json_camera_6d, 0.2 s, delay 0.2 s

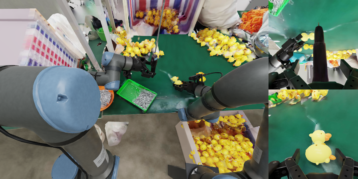R 318 -44 854, -40 -29 87, 90 -27 33, 77. L 121 -132 751, 86 8 51, -22 -84 50, 88. Camera 760, -7 -50 -86
{"right": {"position": [0.318, -0.044, 0.854], "rotation": [-0.139, -0.920, -0.367, 0.904, -0.270, 0.332], "gripper": 0.077}, "left": {"position": [0.121, -0.132, 0.751], "rotation": [-0.469, 0.543, 0.697, -0.221, -0.836, 0.503], "gripper": 0.088}}

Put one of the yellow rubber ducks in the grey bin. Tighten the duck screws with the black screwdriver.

{"right": {"position": [0.318, -0.043, 0.854], "rotation": [-0.140, -0.917, -0.375, 0.904, -0.273, 0.330], "gripper": 0.036}, "left": {"position": [0.122, -0.132, 0.751], "rotation": [-0.469, 0.544, 0.695, -0.222, -0.835, 0.504], "gripper": 0.048}}
